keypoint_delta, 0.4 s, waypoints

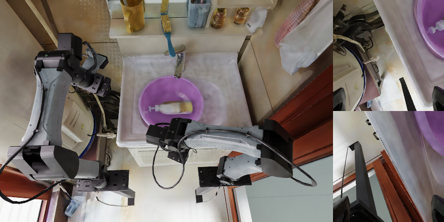R 63 751 232, 17 96 23, 39 -28 88, 80. L -259 607 417, 10 93 35, 93 4 -37, 86. Camera 847, -1 89 46, 100 1 0

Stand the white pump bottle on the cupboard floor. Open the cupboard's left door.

R486549468538495503485497508 L522521518500501476526502503
